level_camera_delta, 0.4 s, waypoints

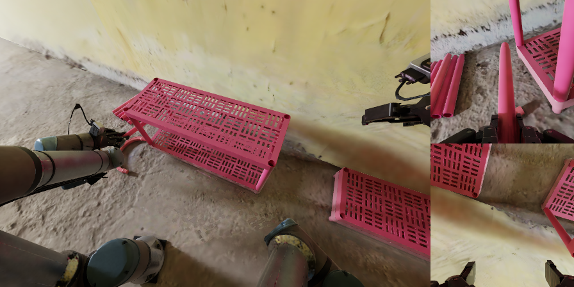R 393 340 265, 6 87 49, -99 0 12, 87. L -498 655 477, 33 70 63, 73 23 -64, 24. Camera 763, -5 84 53, 100 6 0

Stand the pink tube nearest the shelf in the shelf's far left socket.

L451357582528553545476
